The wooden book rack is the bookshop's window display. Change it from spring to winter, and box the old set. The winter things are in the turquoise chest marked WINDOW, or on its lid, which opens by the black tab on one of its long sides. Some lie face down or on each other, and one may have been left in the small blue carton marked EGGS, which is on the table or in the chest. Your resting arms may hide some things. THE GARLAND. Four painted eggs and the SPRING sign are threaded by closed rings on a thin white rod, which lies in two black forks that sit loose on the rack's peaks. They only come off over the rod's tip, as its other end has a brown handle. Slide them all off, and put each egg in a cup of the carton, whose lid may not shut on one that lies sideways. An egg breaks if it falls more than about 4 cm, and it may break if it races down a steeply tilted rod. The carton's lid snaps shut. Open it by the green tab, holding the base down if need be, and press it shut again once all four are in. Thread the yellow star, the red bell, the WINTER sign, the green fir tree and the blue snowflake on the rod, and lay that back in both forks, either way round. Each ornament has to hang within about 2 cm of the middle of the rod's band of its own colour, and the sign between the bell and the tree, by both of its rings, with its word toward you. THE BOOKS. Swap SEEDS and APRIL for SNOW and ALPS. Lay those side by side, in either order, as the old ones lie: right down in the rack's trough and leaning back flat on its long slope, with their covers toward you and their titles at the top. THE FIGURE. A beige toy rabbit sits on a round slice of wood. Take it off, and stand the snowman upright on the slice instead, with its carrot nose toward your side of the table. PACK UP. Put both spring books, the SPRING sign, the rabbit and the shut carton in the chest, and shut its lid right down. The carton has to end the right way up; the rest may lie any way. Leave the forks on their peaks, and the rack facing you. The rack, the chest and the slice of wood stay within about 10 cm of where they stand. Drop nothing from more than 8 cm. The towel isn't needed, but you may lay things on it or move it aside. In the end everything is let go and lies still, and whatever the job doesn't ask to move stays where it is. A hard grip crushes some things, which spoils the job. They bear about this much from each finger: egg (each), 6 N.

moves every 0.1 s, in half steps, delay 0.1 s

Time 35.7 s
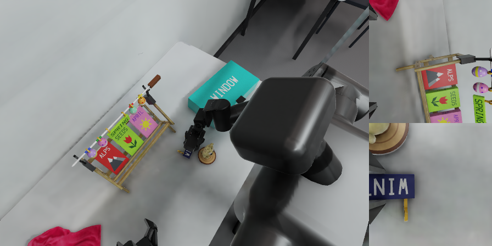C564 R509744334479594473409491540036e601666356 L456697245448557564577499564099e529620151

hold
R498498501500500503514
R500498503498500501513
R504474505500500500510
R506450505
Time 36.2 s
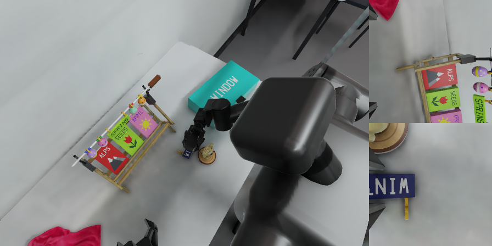C564 R508743334478594473409490540046e602665356 L456697245448557564577499564099e529620151

R514420512502500503500
R524402519505500506500
R544400532509500516500
R565406544514500522500
R594438557519502526500
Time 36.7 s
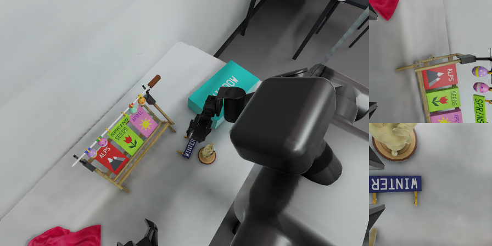C564 R514721339470593478410481540048e613656363 L456697245448557564577499564099e529620151

R607464565521502529500
R623488566522500526494
R619500564520502520494e552310561
R585506532512498509500e502364550
R560510503506494508500
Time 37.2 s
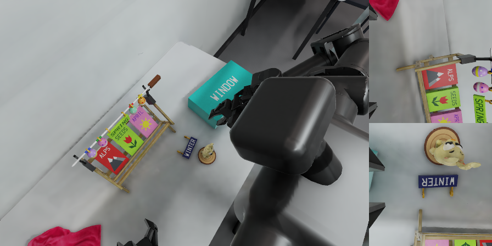C564 R537713357445584496421450537043e638621374 L456697245448557564577499564099e529620151

R562506517510498510500
R597510548516502518500e364352582
R629512571519508526500e331340607
R640506578527500537500e316356621
R667510588530500545492e325390616
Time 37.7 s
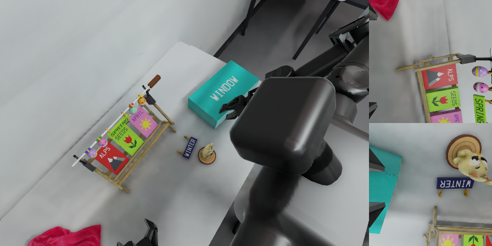C564 R549712366435576505429437531042e643608373 L456697245448557564577499564099e529620151

R688512597534498549492e342428606
R698520600535498551495e373478591
R700528596535496551500e408528568
R657544578528496541500e444566539
R612560561522498533500e482594506
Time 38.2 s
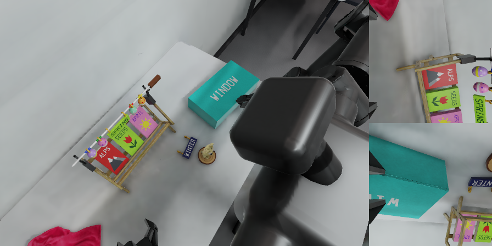C564 R572715384417553520450415517035e638602377 L456697245448557564577499564099e529620151

R545562534510500517500e504588485
R476552511e521558472
R460482507490500493500e489468513
R479434505483500483500e443398547
R483402520480500480500e385358567
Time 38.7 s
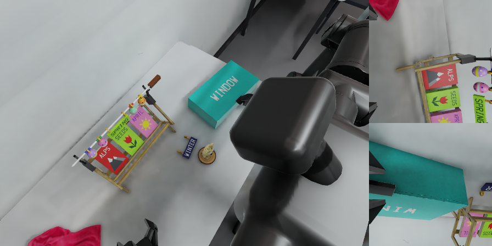C564 R577721391415548520454412515035e634609379 L456697245448557564577499564099e529620151

R475396521480500480500e333354571
R465394531480500480500e294356567
R461398534479498481500e263364560
R452404543480498480500e242378554
R448412548480498480500e227390547
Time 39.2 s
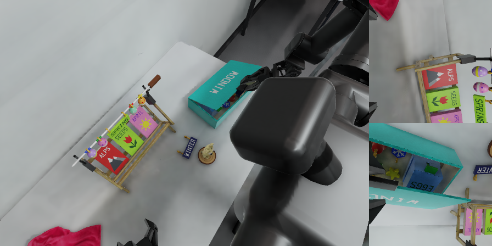C564 R571697397427568508437429532035e631580379 L456697245448557564577499564099e529620151

R439418555481498481500e214406544
R435426560480498480500e203420542
R429434565481498481500e190434545
R425442570481500481500e173446545
R419454569480500483500e154458549
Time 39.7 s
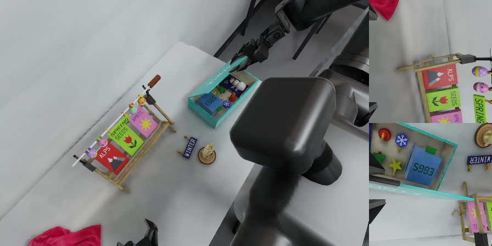C564 R557680411445583492423454545035e626575379 L456697245448557564577499564099e529620151

R415462573481500484500e134462549
R415474570481500487500e118454545
R413478567480502490500e110426541
R404476556482502493500e099370542
R407474556484498489500e106334545
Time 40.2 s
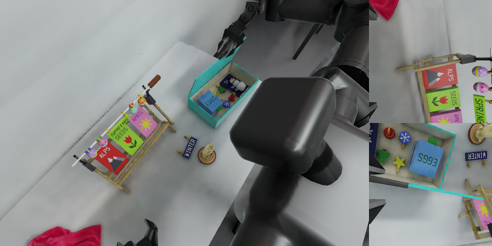C564 R545677426459589478418475552035e626604385 L456697245448557564577499564099e529620151

R409476555487494485500e120336544
R411474561488494484500e141350538
R423466567494494482500e171364529
R441460575500496480500e207388517
R475430588509498481500e256386506
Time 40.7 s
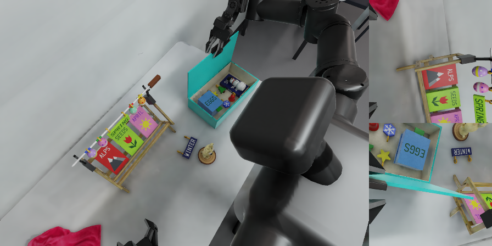C564 R532681427463585462417488554035e606609391 L456697245448557564577499564099e529620151

R503396602518500484500e310388498
R538368602525506484512e362350488
R563352595531512485512e409324478
R587364568533524481530e443290463
R612382541533534478524e468274444
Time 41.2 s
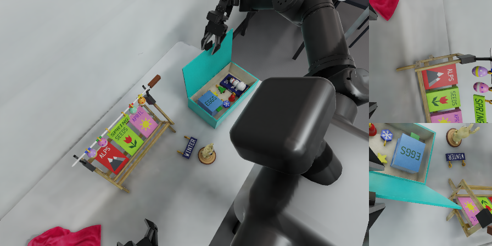C564 R529676429470585458415496552049e587595392 L456697245448557564577499564099e529620151

R636430516533546473534e483288436
R652480495530554473523e491324434
R640542474521546477522e494398455
R592586457507528482512
R550608456502518489506
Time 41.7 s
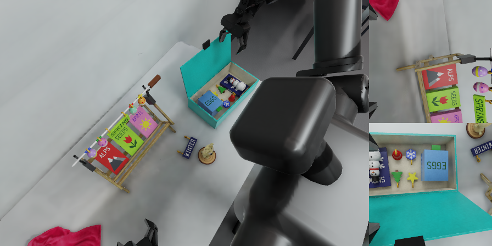C564 R553677427477596483433497574092e582566384 L456697245448557564577499564099e529620151

R545614457502516489500
R538600464500514490510e500540520
R532584466500510493510e509540518
R513554478499508498507
R511538482499504498500
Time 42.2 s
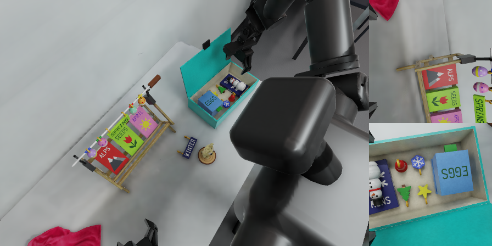C564 R563700420482598489443499582105e580573387 L456697245448557564577499564099e529620151

R504520492
R501508494
hold
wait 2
R483510487501520504500
R468518477500540510500
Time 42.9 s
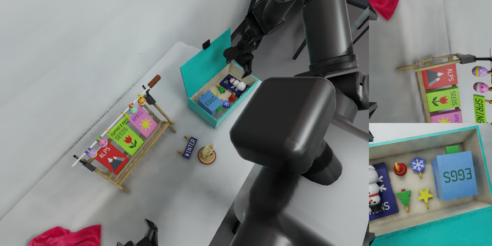C564 R564704418482598490447499585106e580576388 L456697245448557564577499564099e529620151

R456524458498552514500
R448528456499562516500
R445530449499564516500
R445530449500564517500e540520510
R446532448500562517500e549534516
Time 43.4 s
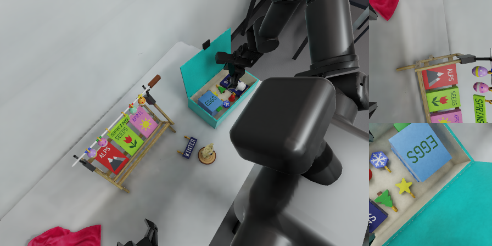C564 R552711410468595506499493600106e582578388 L456697245448557564577499564099e529620151

R442530448499564518500
R442530448499564518500
R445532446499564518500
R455532449496554515500
R464530452497546512500e508578507
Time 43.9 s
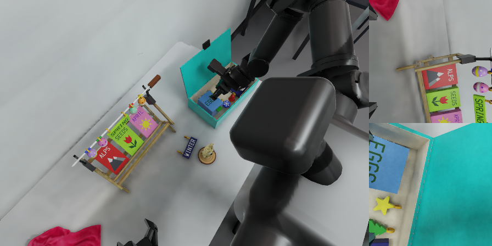C564 R538718401464588530556495582106e590591392 L456697245448557564577499564099e529620151

R475522466499534508500e502560503
R484518472496522505500
R493510488497510502500
R498504491
hold
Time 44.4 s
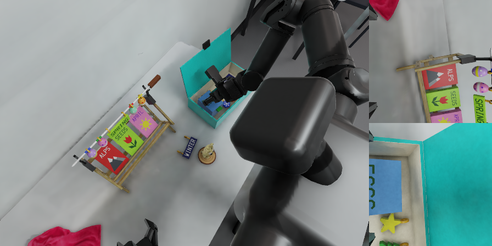C564 R533722395466587537574500568106e590602393 L456697245448557564577499564099e529620151

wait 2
R497520500
R495540504
R496550505
R498552504
R497540502
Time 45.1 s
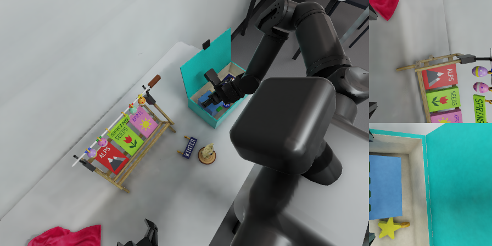C564 R532730396466587536574500568106e587607393 L456697245448557564577499564099e529620151

R498528501
R498514501501500502471
R498506501500500500471
R499502498500500500479
R496500501500500500492
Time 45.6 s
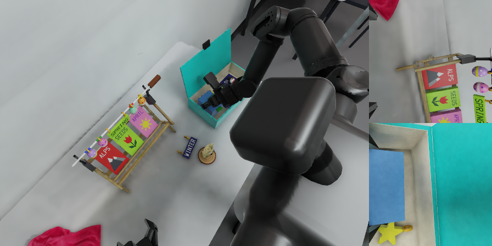C564 R532735396466587536574500568085e584611392 L456697245448557564577499564099e529620151

R498500501500500500492
R498500501502500499492
hold
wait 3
R500476500
R500454500
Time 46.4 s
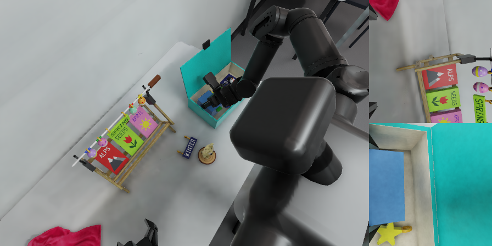C564 R532734396467587537574500568086e585610392 L456697245448557564577499564099e529620151

R500426500
R502408499500500503490
R516400481496500505490
R531400465494500505490e618442488
R547408446489502506490e635454475
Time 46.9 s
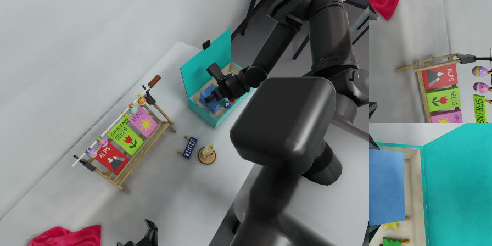C564 R536715393466588535573501568086e597596392 L456697245448557564577499564099e529620151

R548408437488502507490
R534416418489494508490
R514422408491486512490
R495444392493478510490
R479460384493472510490
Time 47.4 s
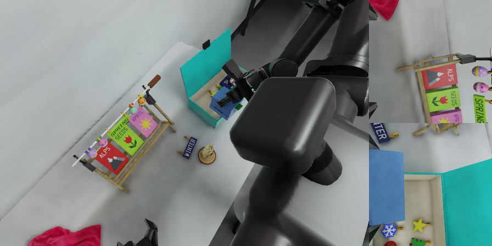C564 R544695372459588524568512573086e615583387 L456697245448557564577499564099e529620151

R463476378494470512490e524558505
R454486380496468511490e544602505
R442490381495468514490
R437490385496468515490
R437494380496466515490e357544538
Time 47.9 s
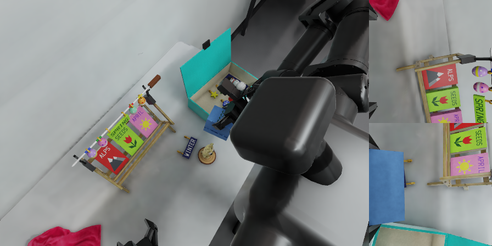C564 R533690345446584509544519588086e616598388 L456697245448557564577499564099e529620151

R436500353494458512490e308538537
R442502347493456510490
R446500363496460511490
R445496379498464511490
R444494380498464511490
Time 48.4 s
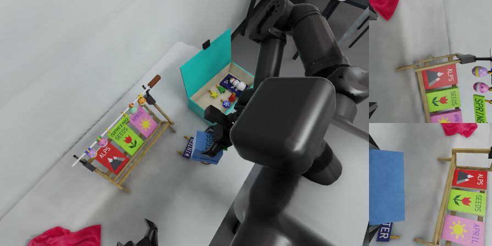C564 R517688314437577488510523597086e579608391 L456697245448557564577499564099e529620151

R441494382498464511490
R441492382498464514490
R439496383499462513490e405520446
R440504385501462512490e413516440
R438518392504460509490
